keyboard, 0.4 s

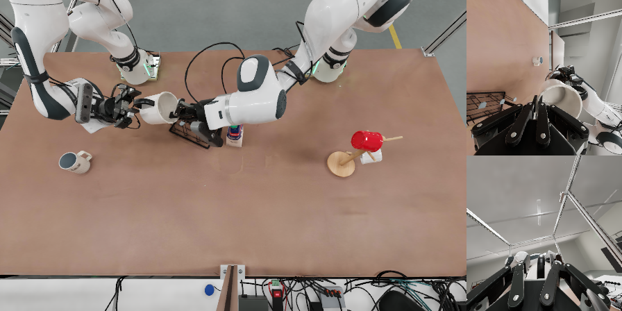R -290 488 345, 81 -57 -17, -5 23 -97, 49. L -202 573 348, -90 41 16, -40 -91 6, 8. Camera 938, -2 94 34, 100 2 0

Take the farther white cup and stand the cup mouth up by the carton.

R> a60 f40 w10 i2 e1 j2 z39 L> d30 f17 s12 q1 l5 x8
